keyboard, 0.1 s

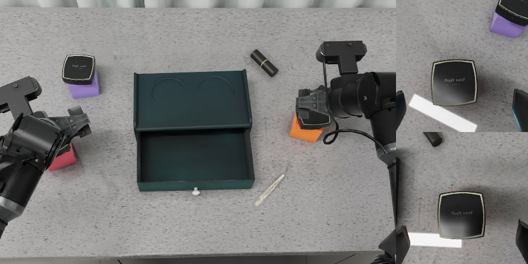R 271 710 407, -4 90 44, 100 0 9, 99. L -255 707 333, -24 85 47, 89 0 45, 99. Camera 854, 3 90 43, 100 -3 0

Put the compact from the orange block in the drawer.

R> f3 w1
